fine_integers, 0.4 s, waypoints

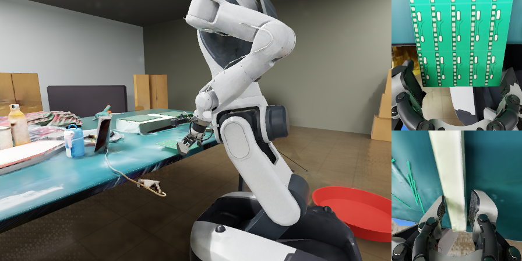R 188 -228 22, 7 18 -98, -13 -97 -19, 36. L 87 211 16, 42 -6 -90, -12 -99 0, 112. Camera -419 1024 316, 49 -84 -21, -86 -50 0
18850,-22847,2249,-29483,2048,-901,3573,8650,21113,1603,30307,-1881,6784,11186

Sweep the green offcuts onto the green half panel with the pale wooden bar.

19108,-23483,2280,-29585,2221,-1039,3473,8623,21087,1578,30309,-1886,6783,8812
